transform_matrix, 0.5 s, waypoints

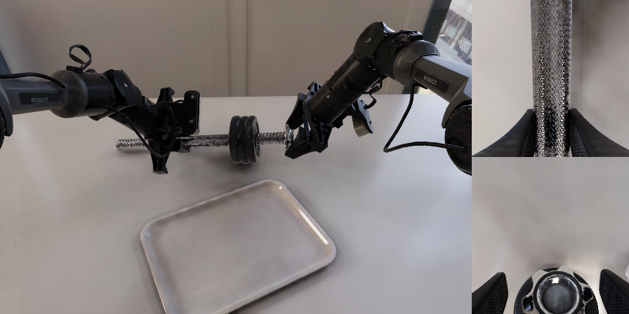R 537 -121 58, 18 50 -85, -98 11 -14, 72. L 561 97 34, 50 -34 -79, -84 4 -55, 25. Camera -2 -16 460, 77 1 -64, 0 -100 -2
right matrix: -0.021 -0.984 0.177 0.537 -0.858 0.108 0.502 -0.121 -0.514 -0.142 -0.846 0.058; gripper: 0.072
left matrix: -0.216 -0.836 0.504 0.561 -0.940 0.038 -0.340 0.097 0.265 -0.547 -0.794 0.034; gripper: 0.025

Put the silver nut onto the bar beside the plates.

right matrix: 0.061 -0.930 0.362 0.526 -0.939 0.069 0.337 -0.110 -0.338 -0.361 -0.869 0.079
left gripper: 0.000
